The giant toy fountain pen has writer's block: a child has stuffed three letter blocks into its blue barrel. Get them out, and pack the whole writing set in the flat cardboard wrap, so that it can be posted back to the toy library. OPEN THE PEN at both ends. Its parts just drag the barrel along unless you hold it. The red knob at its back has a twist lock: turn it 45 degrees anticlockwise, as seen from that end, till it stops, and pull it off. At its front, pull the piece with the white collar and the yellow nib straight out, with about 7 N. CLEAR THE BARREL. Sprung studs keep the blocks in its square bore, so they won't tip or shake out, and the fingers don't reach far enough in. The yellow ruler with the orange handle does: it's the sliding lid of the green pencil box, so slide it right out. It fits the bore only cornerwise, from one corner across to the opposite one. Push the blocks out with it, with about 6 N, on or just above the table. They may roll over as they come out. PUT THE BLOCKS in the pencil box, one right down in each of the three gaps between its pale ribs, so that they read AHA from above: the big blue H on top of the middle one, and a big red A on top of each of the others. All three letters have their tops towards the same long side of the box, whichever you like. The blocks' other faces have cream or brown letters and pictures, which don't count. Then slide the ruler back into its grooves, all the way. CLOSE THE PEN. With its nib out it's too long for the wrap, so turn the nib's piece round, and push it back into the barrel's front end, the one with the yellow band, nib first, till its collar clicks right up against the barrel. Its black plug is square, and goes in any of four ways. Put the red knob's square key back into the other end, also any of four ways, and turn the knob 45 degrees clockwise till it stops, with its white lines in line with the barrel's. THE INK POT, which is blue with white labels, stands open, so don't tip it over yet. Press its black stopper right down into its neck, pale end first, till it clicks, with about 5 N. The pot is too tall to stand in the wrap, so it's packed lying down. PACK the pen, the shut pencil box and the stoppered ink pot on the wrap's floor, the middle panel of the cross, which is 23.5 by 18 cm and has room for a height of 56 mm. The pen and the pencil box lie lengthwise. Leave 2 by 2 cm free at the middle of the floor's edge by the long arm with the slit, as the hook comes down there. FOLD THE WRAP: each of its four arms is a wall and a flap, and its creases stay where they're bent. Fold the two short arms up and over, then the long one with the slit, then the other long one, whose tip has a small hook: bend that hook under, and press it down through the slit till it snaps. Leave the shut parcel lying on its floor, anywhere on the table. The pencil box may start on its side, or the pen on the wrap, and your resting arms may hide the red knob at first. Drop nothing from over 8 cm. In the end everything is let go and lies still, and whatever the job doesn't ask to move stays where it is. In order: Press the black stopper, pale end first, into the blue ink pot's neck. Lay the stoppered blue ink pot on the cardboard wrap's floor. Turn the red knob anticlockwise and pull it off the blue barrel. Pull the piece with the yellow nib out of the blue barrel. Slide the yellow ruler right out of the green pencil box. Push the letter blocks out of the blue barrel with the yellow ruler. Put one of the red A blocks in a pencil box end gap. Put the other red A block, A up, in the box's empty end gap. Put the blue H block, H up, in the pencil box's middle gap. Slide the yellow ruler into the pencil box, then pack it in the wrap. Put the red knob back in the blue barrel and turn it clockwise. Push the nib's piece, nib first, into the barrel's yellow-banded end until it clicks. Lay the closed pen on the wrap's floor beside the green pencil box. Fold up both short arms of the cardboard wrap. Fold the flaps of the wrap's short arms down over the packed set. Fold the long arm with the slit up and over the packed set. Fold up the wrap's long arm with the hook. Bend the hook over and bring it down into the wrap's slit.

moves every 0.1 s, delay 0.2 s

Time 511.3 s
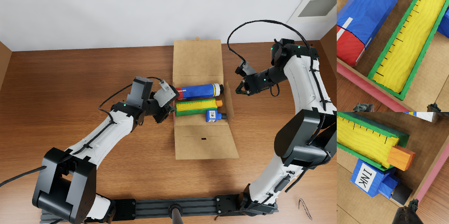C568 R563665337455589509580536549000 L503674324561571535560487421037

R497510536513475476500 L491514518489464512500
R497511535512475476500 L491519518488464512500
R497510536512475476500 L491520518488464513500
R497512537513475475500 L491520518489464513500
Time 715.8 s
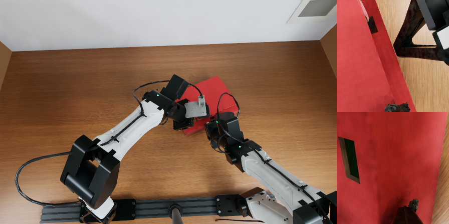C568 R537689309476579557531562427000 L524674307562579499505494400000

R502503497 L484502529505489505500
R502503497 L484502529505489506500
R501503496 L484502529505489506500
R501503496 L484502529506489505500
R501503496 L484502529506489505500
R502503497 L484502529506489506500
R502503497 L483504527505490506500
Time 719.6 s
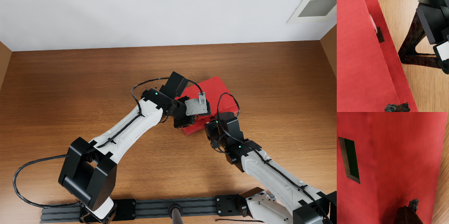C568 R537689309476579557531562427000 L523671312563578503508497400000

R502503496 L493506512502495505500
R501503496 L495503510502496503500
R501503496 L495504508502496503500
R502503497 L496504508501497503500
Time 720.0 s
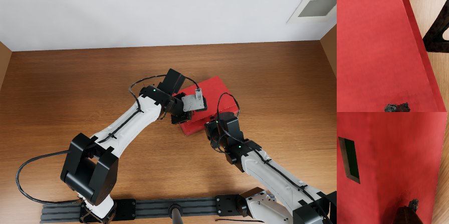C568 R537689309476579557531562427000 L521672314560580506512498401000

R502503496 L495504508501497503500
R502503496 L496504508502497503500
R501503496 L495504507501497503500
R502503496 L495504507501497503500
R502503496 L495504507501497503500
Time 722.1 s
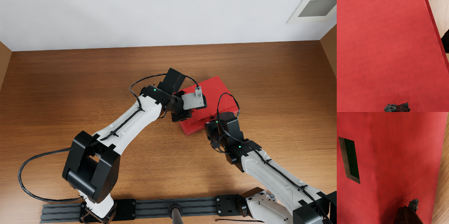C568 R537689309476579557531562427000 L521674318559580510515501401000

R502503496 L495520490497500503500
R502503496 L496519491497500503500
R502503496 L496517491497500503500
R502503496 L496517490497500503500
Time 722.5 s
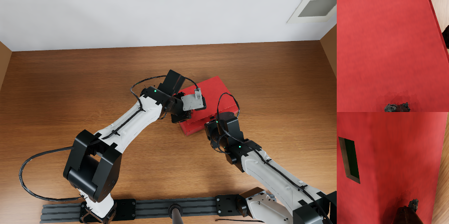C568 R537689309476579557531562427000 L521676318558581510515501401000

R501503496 L496517490497500503500
R501503496 L495516490496500503500
R501503497 L495516491496500503500
R502503497 L496516490496500503500
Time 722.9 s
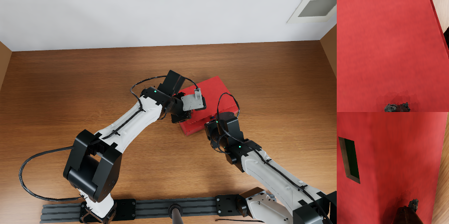C568 R537689309476579557531562427000 L521676318558581510515501401000

R502503497 L496516490496500503500
R501503496 L496516490496500503500
R501503496 L496516490497500503500
R501503496 L496516490497500503500
R501503497 L495516490496500503500
R501503497 L495515491496500503500
R501503497 L495515490497500503500
R501503497 L496515490497500503500
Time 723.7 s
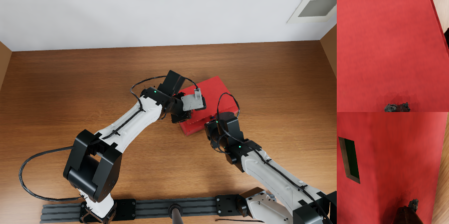C568 R537689309476579557531562427000 L521677318558581510515501401000

R501503497 L496516490496500503500
R501503497 L495517490496500503500
R501503497 L495519490497500503500
R501503497 L496521489496500503500
R501503497 L496522489496500503500
R501503497 L496523489496500503500
R501502497 L495524489496500504500
R501502497 L495523488496500504500
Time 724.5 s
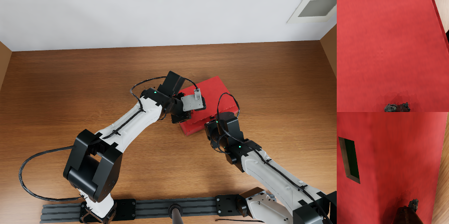C568 R537689309476579557531562427000 L521678318559580511516502401000

R501502497 L495523489496500504500
R501502498 L494522489495500504500
R501502498 L494522489495500504500
R501502498 L494521489495500504500
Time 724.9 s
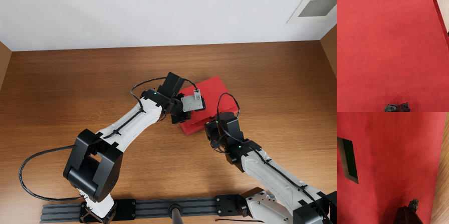C568 R537689309476579557531561427000 L521678318559580511516502401000

R501502498 L494521489496500504500
R501502498 L495520489496500504500
R501502498 L495520489496500504500
R501502498 L494520489496500504500
R501502498 L494520489496500504500
R501502498 L494520489496500504500
R501502498 L494520489496500504500
R501502498 L494520489495500504500
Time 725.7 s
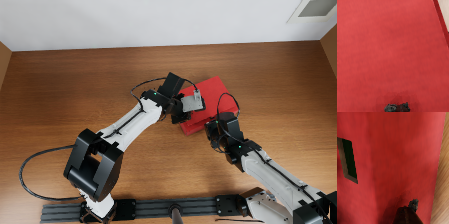C568 R537689309476579556531561427000 L521679318559580511516502401000

R501501498 L495516491496500503500
L497510494497500502500
L498507495
L498506495
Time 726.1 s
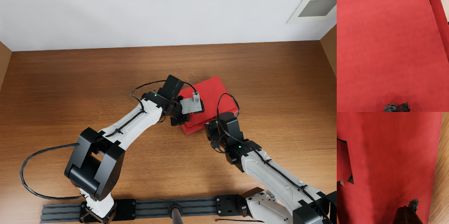C568 R537689308476579556531561427000 L520682316557581509516500401000

L498506495
L498506495
L498506495
L498506495
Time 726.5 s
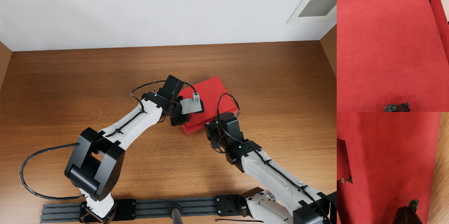C568 R537689308476579556531561427000 L520682316557581509516500401000

L498506495
L498506496
L499506496
L499505496
L499505496
L499505496
L499505496
L499505496
L499505497
L499505497
L499504497
L499504497
L499504497
L499504497
L499504497
L499504497
L499504497
L499504497
L499504497
L494514494497500504500
L489524491494499507500
L482534485491498511500
L476544479488498514500
L470553474485497518500
L466558471484497520500
L468555473484497520500
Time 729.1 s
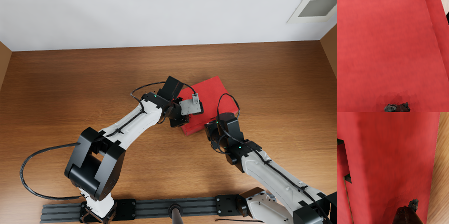C568 R537689308476579556531561427000 L519683315556582508516498401000

L468554473485497520500
L469555474485497519500
L469555475486497519500
L479542484490498513500
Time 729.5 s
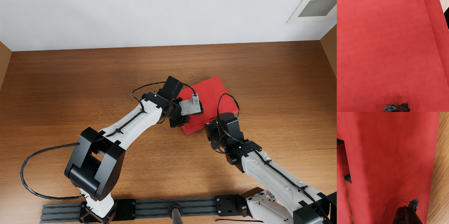C568 R537689308476579556531561427000 L519683315556583507516497401000

L488529492494499508500
L495516498498499504500
L502504504502500499500
L501506502
L500508500
L499508501
L499508501
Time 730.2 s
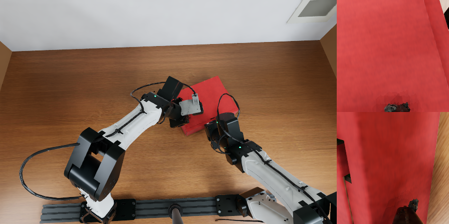C568 R537689308476579556531561427000 L519683315556582507516498401000

L499508501
L499508501
L499508501
L499508501
L499508501
L499508501
L499508501
L499508501
L499508501
R501500498 L499498500
R502500495 L499488500500500500500
R505497489 L498475500
R506494487 L497464501
R504493490 L499461505504500498500
R503493493 L501454511508500496500
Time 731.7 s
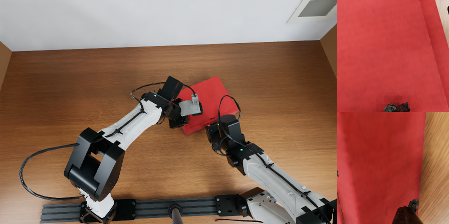C568 R539689304477580555531560426000 L517683312553585502517492402000

R504495493 L501448513510500494500
R503495494 L502444515511500493500
R503495496 L506440518513501491500
R503496497 L506441519514501490500
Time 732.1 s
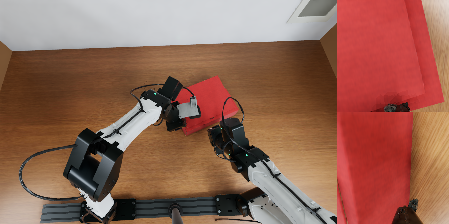C568 R540686302476579556531561427000 L514683308549587497517487402000

R502498498 L506447519514500491500
R501498498 L504449517513501491500
R502498498 L503449516512501491500
R502498498 L503448517512501491500
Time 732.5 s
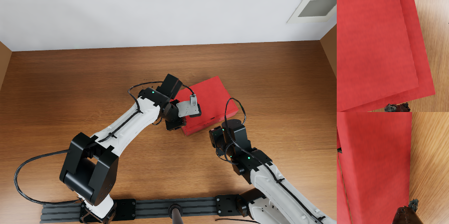C568 R540685301476579556530561427000 L514679308549587498518488402000

R502497498 L504446517513501491500
R501498499 L506448517514502491500
L507451517514502491500
L507454517513502491500
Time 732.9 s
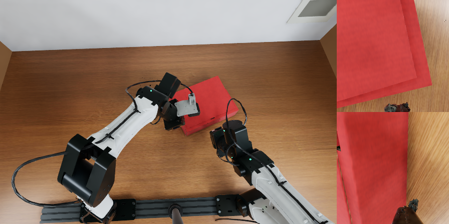C568 R541684300477579556530561427000 L512677308549587498518487403000

L507455517513501491500
L507455517513501491500
L507455517513501491500
L507455517513501491500
L507455517513501491500
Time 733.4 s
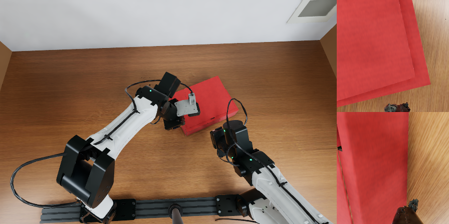C568 R541684300477579556530561427000 L512676308549587498518488402000

L507455517513501491500
L507460514511501492500
L505474509507502494500
L503490503502502497500
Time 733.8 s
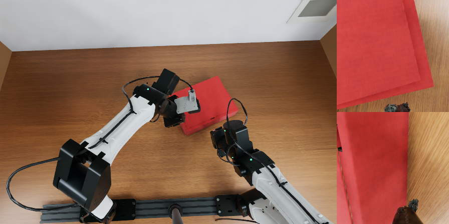C568 R541684300477579556530561427000 L513668312553584506518496402000

L503499500
L503499500
L503499500
L503499500
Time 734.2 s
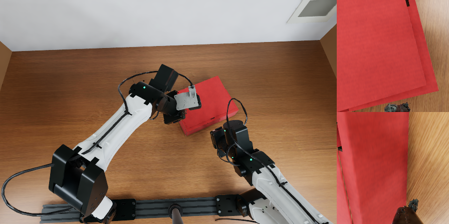C568 R541684300477579556531561427000 L514665313555583508517498401000

L503499500
L503499500
L503500500
L502501500
L501502500
L500503500
L500504500
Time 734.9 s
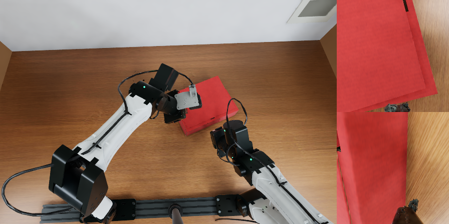C568 R541684300477579556531561427000 L514664313556583508516498401000

L500504500
R501482498500500500514 L480504495499490501510
R502465496500500499509 L460504491499481502510
R506443501505500501515 L442502486498473502519
R510432506508500503509 L436500487498469503513
R517450505506493495518 L436502487497467503518
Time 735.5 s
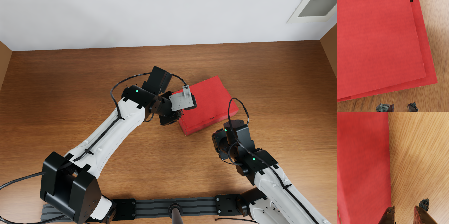C568 R543678296478583551532556423014 L505663311556582516528499404016

R520469505504485486513 L436505487496466503513
R526483505504478480518 L435507486495465503518
R532487506505474477513 L434508485495465503512
R536488506506472475519 L434509484494465503518
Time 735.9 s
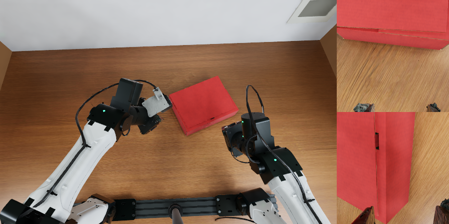C568 R551667297483584551541553426037 L486658308548581534557500418041

R536488507506470474513 L434509484494466503513
R536489507505469474518 L435509484494466502518
R537489506505468473513 L436509484495466502513
R537489507506468473519 L437509483495466502518
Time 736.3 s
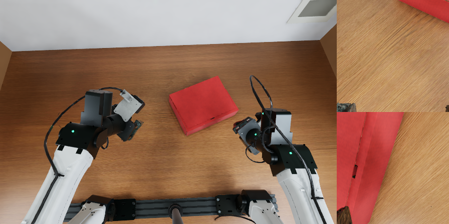C568 R565666298493586550568541439062 L465655304534581547582500442064

R538487509507468472513 L437509483495467502513
R537488509506469472518 L438503486496468502517
R537487510506469472512 L441498488498470501511
R532488508505472476513 L450499490498474501511
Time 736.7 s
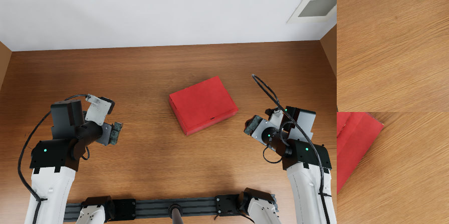C568 R579664299502586552589522460087 L445652301516581557596500473088

R526489508504476479508 L459498491499478501507
R512488506504482485500 L476502494498486501500
R503486504504488490500 L488505497497492500500
R499487504505493495500 L494505498497496500500
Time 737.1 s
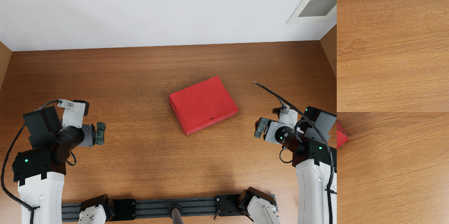C568 R588664299508584554598503481099 L432652298503581558600500495099

R499487504505496497500 L495505498497496500500
R499488504504498498500 L495505499498497501500
R499489504504499499500 L496505499498497501500
R499489504504499499500 L496505499498497501500
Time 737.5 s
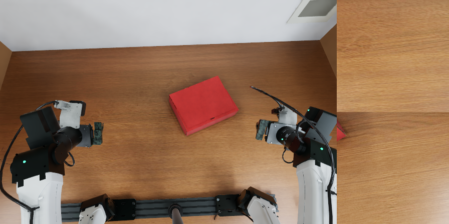C568 R588663299508583555599499486099 L431652298503581558600500496099

R499489504504499499500 L496505499498497501500
R499489504504499499500 L496505499498497501500
R499489504504499499500 L496505499498497501500
R499489504504499499500 L496505499498497501500
R499491504504499500500 L496505499498497500500
R499494503 L497505499498498500500
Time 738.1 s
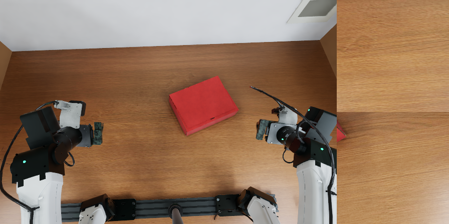C568 R589662299509583556599499486099 L431652298502581558600500496099

R499498502 L498504499
R500498501 L498504500
R500498501 L499504500
R501498501 L499504500
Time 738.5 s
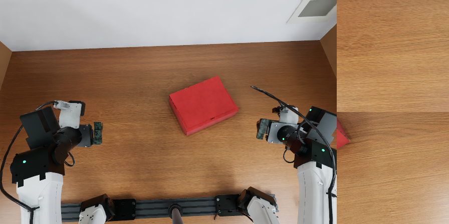C568 R588661300508582557599499487099 L431652298501582558600500497099

R501498501 L499504500
R501499501 L499504500
R501499501 L499504500
L499504500
L499504500
L499504500
L499504500
L499504499
L499503499
L500502499
L500502499
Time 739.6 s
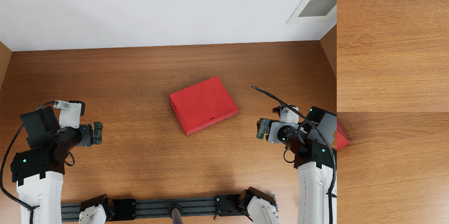C568 R588660300508581558599499487099 L430652298501582557600500498099

L499502499
L500502499
L500502499
L500502499
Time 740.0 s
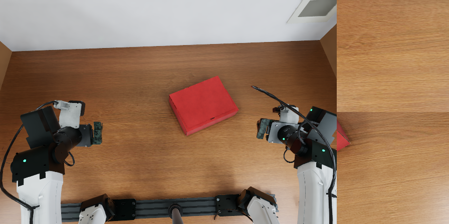C568 R588660300508581558599499487099 L430652298501582557600500498099

L500502499
L500502499
L500502499
L500502499
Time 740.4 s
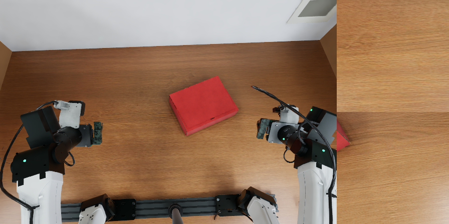C568 R588660300508581558599499487099 L430652298501582557600500498099

L500502499
L500502500
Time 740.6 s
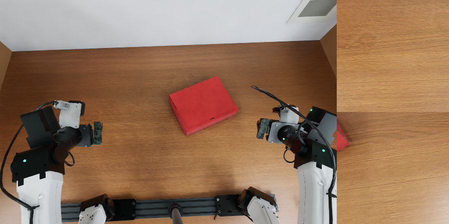C568 R588660300508581558599499487099 L430652298501582557600500498099

done
